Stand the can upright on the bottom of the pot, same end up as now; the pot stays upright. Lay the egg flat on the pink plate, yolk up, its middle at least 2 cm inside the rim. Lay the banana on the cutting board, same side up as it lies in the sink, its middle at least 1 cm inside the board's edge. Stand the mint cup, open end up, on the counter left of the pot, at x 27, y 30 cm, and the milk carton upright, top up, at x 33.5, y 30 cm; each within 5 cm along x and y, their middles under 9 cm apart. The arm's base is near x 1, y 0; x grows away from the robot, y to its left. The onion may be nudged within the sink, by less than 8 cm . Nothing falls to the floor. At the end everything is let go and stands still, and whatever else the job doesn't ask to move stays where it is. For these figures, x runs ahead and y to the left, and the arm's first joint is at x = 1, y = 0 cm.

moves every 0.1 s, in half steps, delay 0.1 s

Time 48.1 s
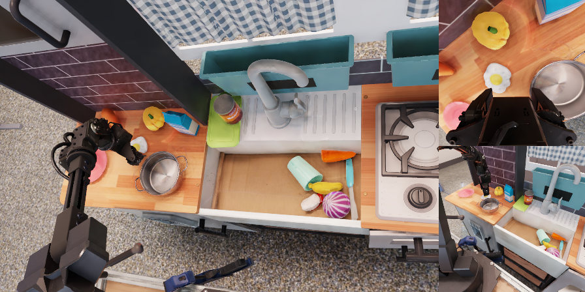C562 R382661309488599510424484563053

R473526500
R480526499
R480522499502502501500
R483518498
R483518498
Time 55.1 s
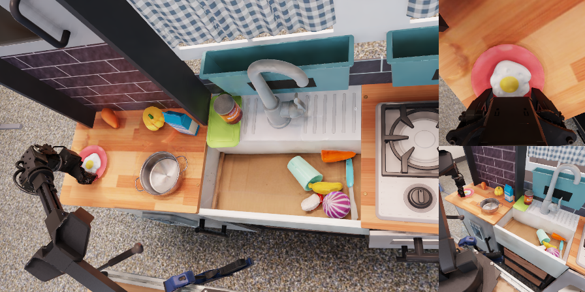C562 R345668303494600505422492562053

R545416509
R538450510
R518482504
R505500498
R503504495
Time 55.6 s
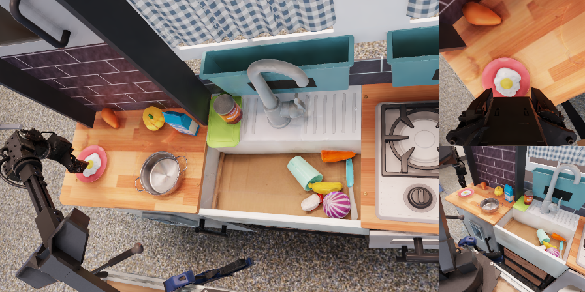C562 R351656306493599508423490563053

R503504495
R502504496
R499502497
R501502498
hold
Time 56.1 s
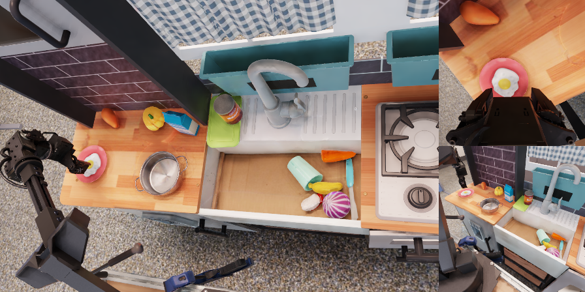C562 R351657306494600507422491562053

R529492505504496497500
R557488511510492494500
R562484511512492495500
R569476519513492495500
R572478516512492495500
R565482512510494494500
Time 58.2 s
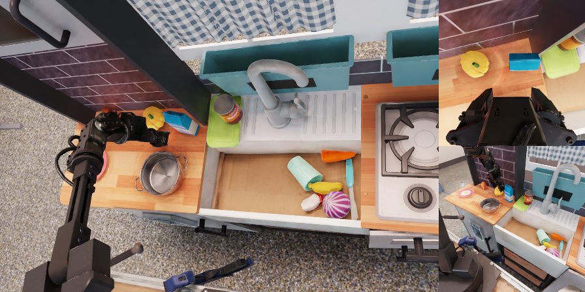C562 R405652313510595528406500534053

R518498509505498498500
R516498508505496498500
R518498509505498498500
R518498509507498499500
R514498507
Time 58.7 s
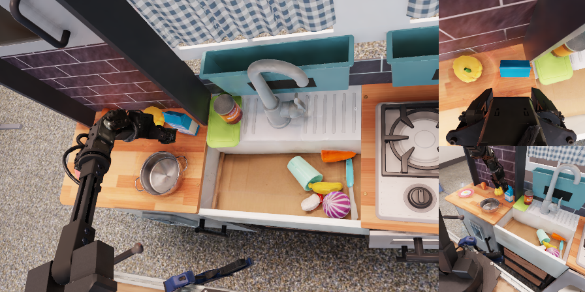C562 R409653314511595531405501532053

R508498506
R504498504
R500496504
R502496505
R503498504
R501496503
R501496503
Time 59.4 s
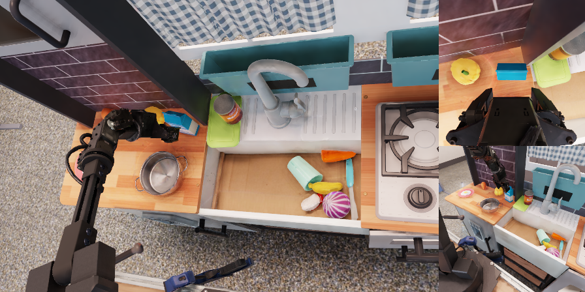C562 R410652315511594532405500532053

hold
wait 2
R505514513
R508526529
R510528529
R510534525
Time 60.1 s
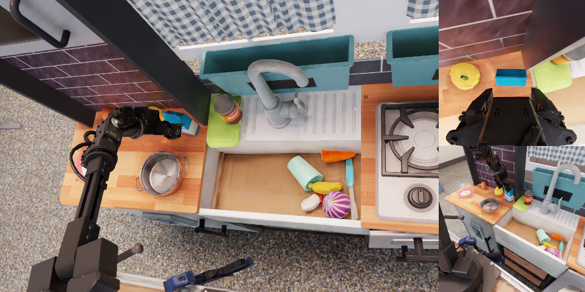C562 R411655318511594533405500532053

R506528519
R505522516
R502514510
R499506506
R498502504500500500460
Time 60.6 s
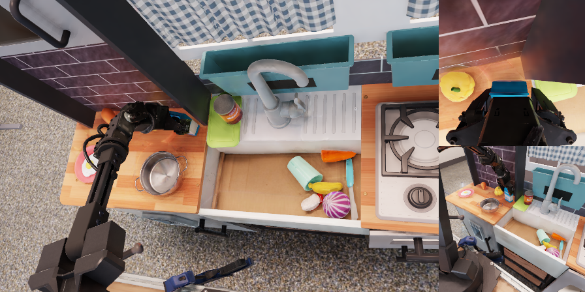C562 R412659321511594533405500532053

R498502504500500500460
R499502502500500500460
R499502502500500500460
R499502502500500500460
R487478494
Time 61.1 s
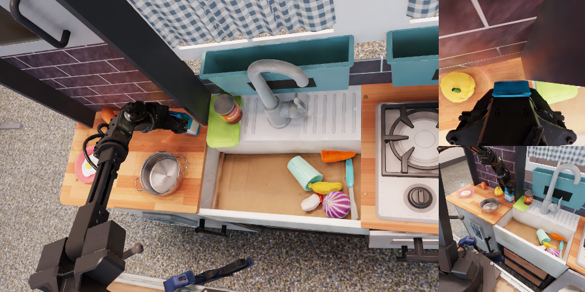C562 R412659321511594533405500532042

R476454486499498502490
R469436478501500503490
R469424473
R473448482
R486476493
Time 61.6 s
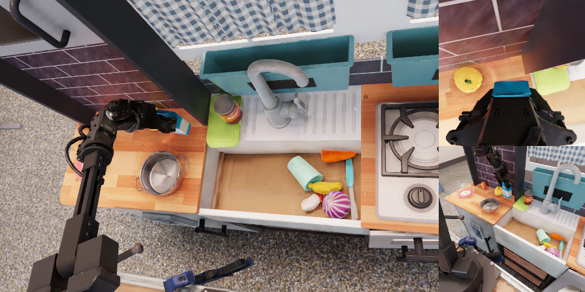C562 R409648318511593534405500531042

R496494494
R498498495
R498498495
R496498494
R498498495
R499498497
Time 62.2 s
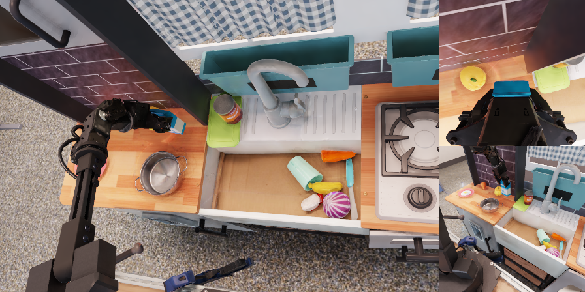C562 R409648318511593534405500532042

R498498499
hold
hold
hold
R470498489498494499490
R442496478498486499490
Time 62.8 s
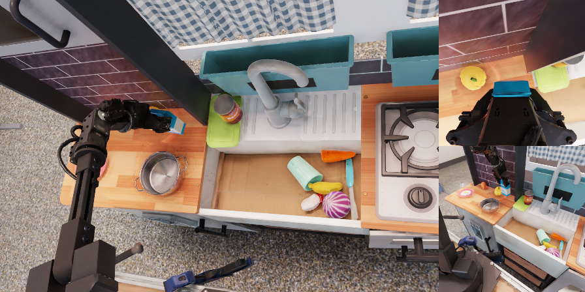C562 R408648317512594532405501532042

R436496477500484500490
R434498480500482500490
R434504480501484498490
R436508481499484497490
R432512480498482499490
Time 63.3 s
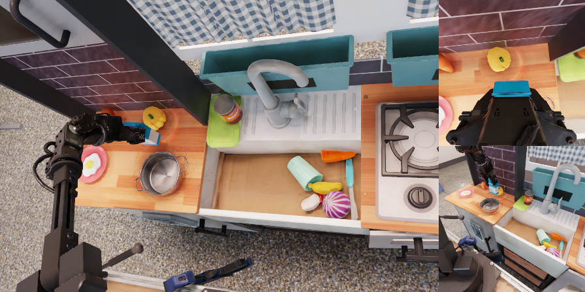C562 R391647312506594534402500519042

R430512483500484500490
R436514484501484498490
R433518487502484501490
R432524489502484501490
R445524493503488499490
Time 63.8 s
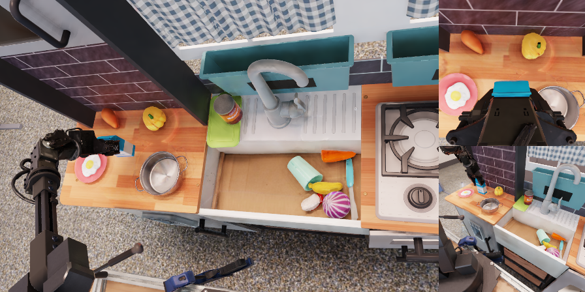C562 R375650308501594534400499506042

R465538494501492498490
R480554495499496497490
R489550499
R496538500
R499518502
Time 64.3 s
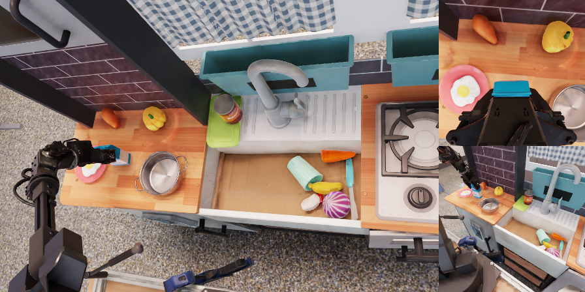C562 R369658306501594533400500504042

R501510503
R501508503503498499514
R501508503503498499512
R501506503500498500510
R499506502
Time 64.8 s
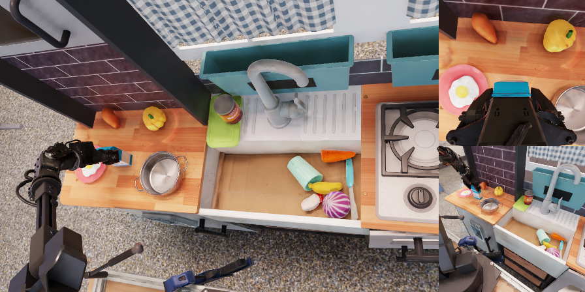C562 R369659306501594534400500504052

R501478494
R502450483
R501436467
R503426459499502502500
R501454471
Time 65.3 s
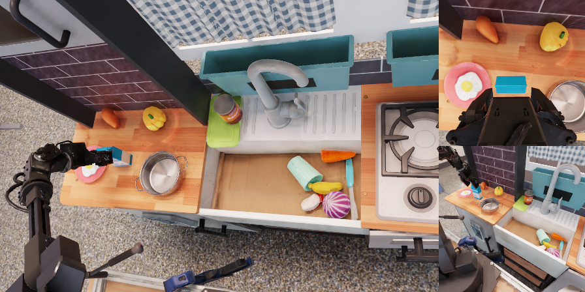C562 R370650302501594534400500503052

R499482488
R503498495
R502500496
R502500496
hold
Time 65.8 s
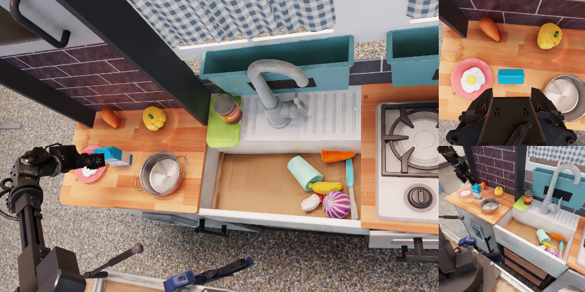C562 R370647301501594535400500503052

hold
hold
R530498506502502501500
R561500512504502500500
R574498517505502503500
R555492520505502503500
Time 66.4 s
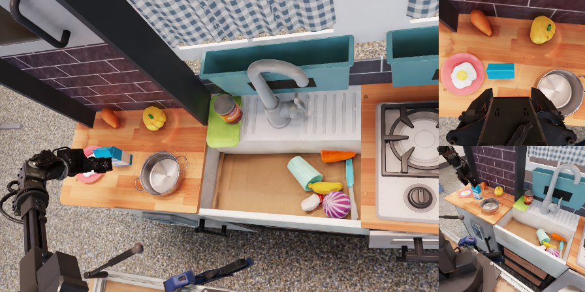C562 R377648300502594534400501503052

R555494516505504503500
R563496513
R572496511504502500500
R580494515506504501500
R578494514506504501500
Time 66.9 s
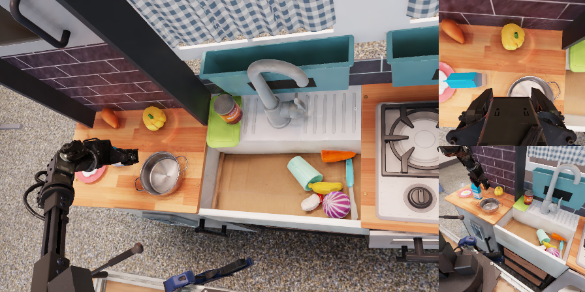C562 R393648302503594535400501505052

R575494515506504501500
R577496516505504503500
R578496514505504503500
R578496514506504501500
R576500518506504501500
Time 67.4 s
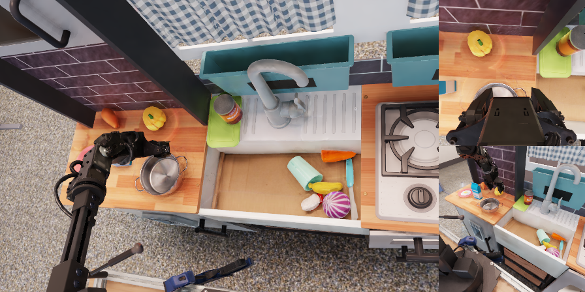C562 R410648304503593536400500507052

R579504521504506500500
R578508523503506499500
R572506536505504498500
R566504546507504499500
R562506546507504499500
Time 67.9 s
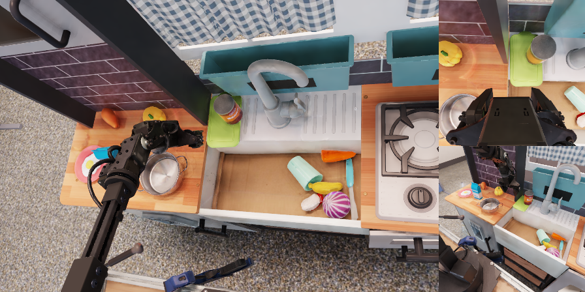C562 R427649310504593538400500509052

R545500536507504499500
R533504532
R526506533
R527508531
R525504526
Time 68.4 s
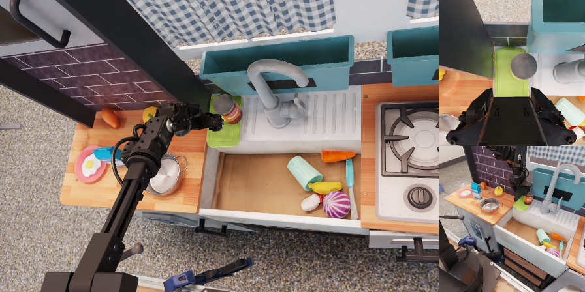C562 R434651316504592539401500511052

R521502521
R517502520
R515502519
R514504516502502501500
R514502516
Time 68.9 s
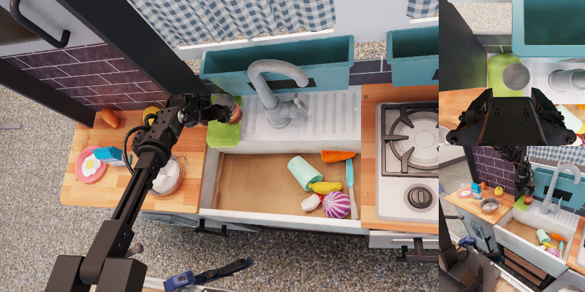C562 R437652320504592540401499512052

R515502514
R511500510
R505498507
R504496506
R504498506
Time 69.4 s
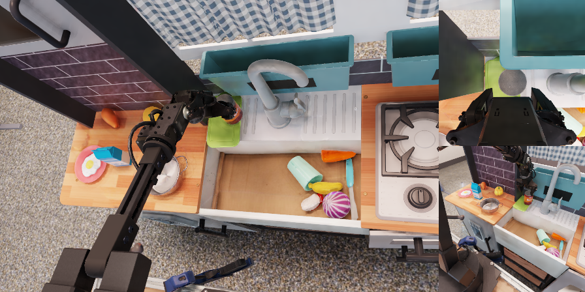C562 R439652321504592540401499512052

R504498506
R504498506
R504498504
R504500502
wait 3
R504514511502498496500
R507530521504498496500
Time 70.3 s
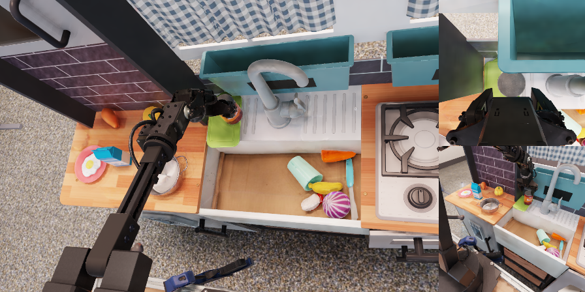C562 R439653322504591541401499512052

R505538522
R504538515
R504532515
R502530514
R501518507
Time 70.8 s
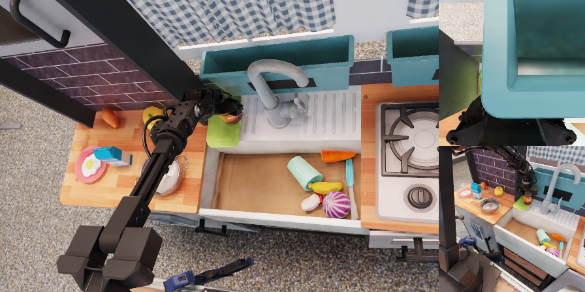C562 R440661327504591542401499512052

R501508503
R501498503503500499460
R501498503503500499460
R501498503503500499460
R499500502501500498460
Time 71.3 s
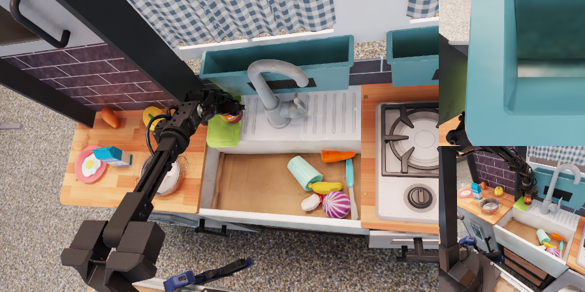C562 R440662327505591542401499512044

R500500500501500498460
R498478486498498499490
R496454471496500500490
R487440458
R481436448499500502490
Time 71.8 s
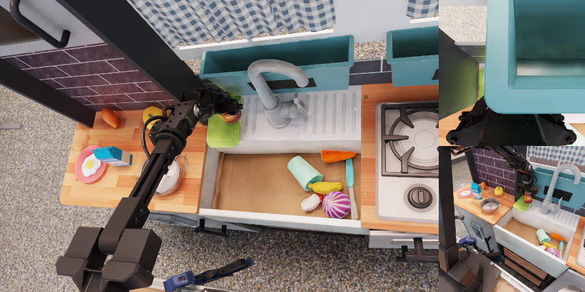C562 R440656324505590542401501511044

R485462463
R493484483
R496500491
R496502494
R498500495
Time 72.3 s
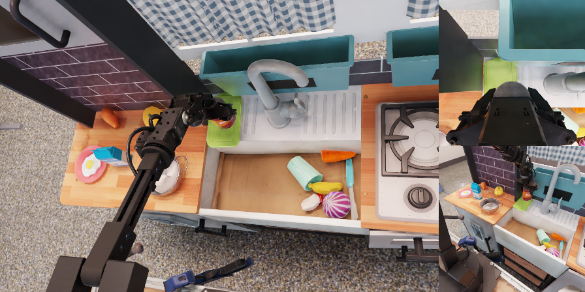C562 R439651320505590543401501511044

R498500495
R497500496
hold
hold
hold
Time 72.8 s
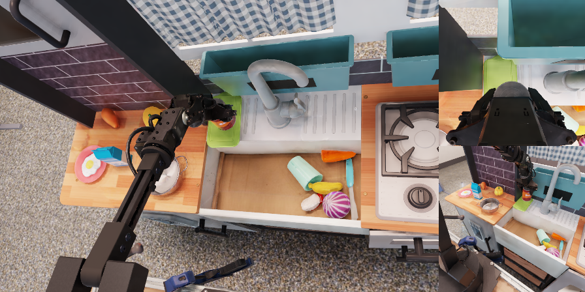C562 R439651319505591542401500512044

R478500478502490501490
R457498456504478502490
R452498456504476502490
R446494464504478500490
R443496463504476500490
R444496465504476500490
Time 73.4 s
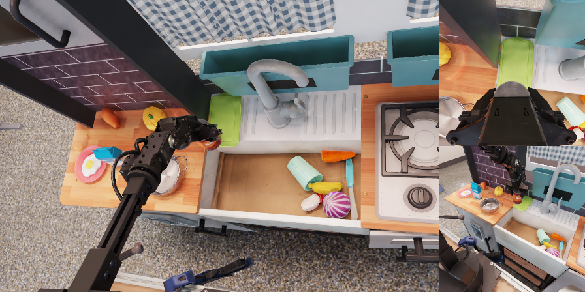C562 R428652308498592540400500495044

R440496472504478500490
R432498475503476499490
R436498480503478499490
R434500480503478499490
R430498483504478500490
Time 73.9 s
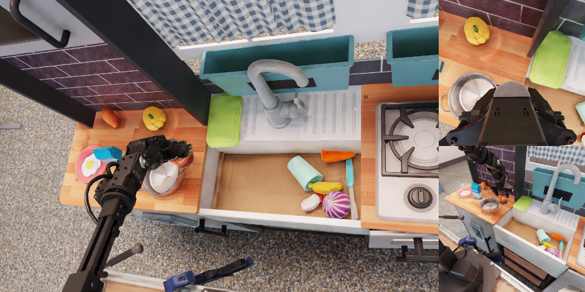C562 R414652301491592539402499478044

R434500485504478500490
R441520484502480501490
R448542483500484500490
R464534487500490500490
R480542490499494497490
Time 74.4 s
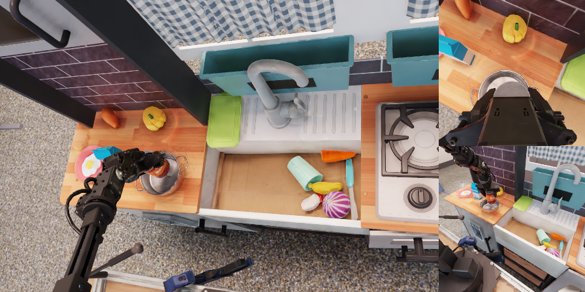C562 R400655297484591538406499465044

R490550497
R494550495
R497538496
R497518501
R498508504
